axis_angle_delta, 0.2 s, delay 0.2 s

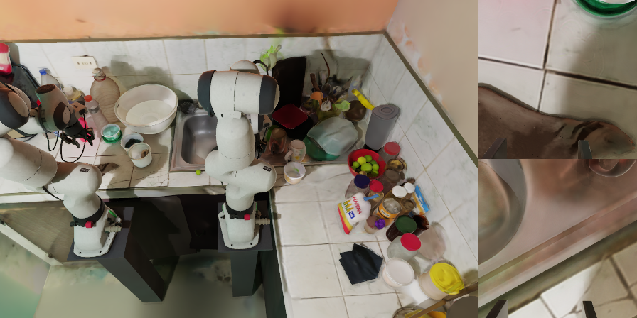R 299 -392 87, -9 -11 -99, -46 -88 14, 56. L 350 414 152, 8 0 -100, 18 -98 2, 54. Camera -599 -267 1189, 62 -3 -78, -5 -100 0

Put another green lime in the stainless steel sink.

right position: -1.3 6.7 0.4; rotation: 0.44 0.27 0.86 8.1
left position: 2.5 7.9 -1.4; rotation: 0.98 -0.16 0.11 1.7; gripper: 5.4
